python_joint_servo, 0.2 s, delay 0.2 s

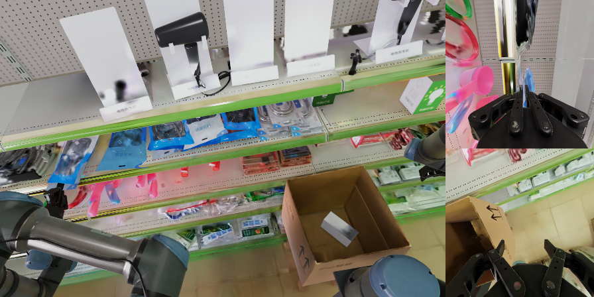R joints -130 -136 -107 -23 92 -22, 376 -788 -129, 8 -3 -100, -34 -94 0, 87. L joints -21 -162 -96 70 22 -84, 566 725 21, 100 2 -5, 5 -1 100, 7. Camera -84 46 914, 62 0 -79, -13 -99 -10
right.servo_j([-2.277, -2.377, -1.865, -0.393, 1.604, -0.379])
right.gripper.move(0.087)
left.servo_j([-0.358, -2.819, -1.676, 1.230, 0.380, -1.469])
left.gripper.move(0.007)

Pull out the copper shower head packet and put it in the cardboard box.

left.servo_j([-0.392, -2.516, -1.906, 0.741, 0.477, -1.050])
left.gripper.move(0.000)
